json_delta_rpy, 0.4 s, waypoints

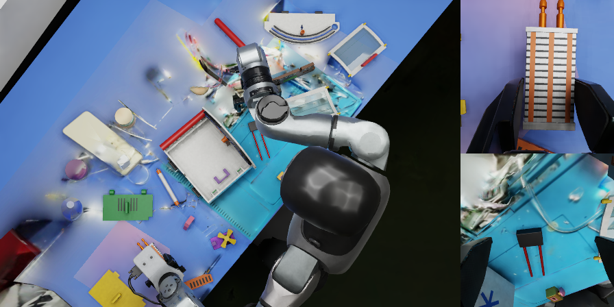R 252 -157 56, -14 10 -98, -72 -69 3, 82. L 243 290 43, 50 -11 -86, -24 -97 -2, 38. Camera 130 154 1206, 10 -15 -98, -84 -55 0

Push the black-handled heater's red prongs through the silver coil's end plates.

{"right": {"position": {"x": -4.5, "y": 25.5, "z": -6.9}, "rotation": {"roll": 3.4, "pitch": 2.0, "yaw": 7.4}}, "left": {"position": {"x": -0.1, "y": 0.0, "z": -0.1}, "grip": 0.00}}
